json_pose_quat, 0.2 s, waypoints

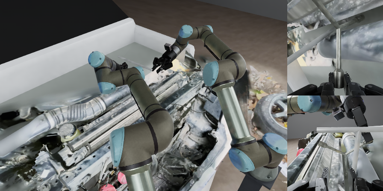R 728 -289 252, -6 97 -24, 100 4 -7, 34. L 824 -112 258, 20 -68 -70, 35 72 -60, 17. Camera -18 610 993, 53 -57 -63, -73 -69 0
{"right": {"position": [0.728, -0.289, 0.252], "rotation": [0.463, -0.563, -0.552, -0.404], "gripper": 0.034}, "left": {"position": [0.824, -0.112, 0.258], "rotation": [0.158, 0.128, 0.914, -0.351], "gripper": 0.017}}

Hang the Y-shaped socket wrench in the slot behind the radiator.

{"right": {"position": [0.727, -0.288, 0.252], "rotation": [0.464, -0.563, -0.551, -0.406]}, "left": {"position": [0.821, -0.113, 0.254], "rotation": [0.162, 0.131, 0.913, -0.351], "gripper": 0.000}}
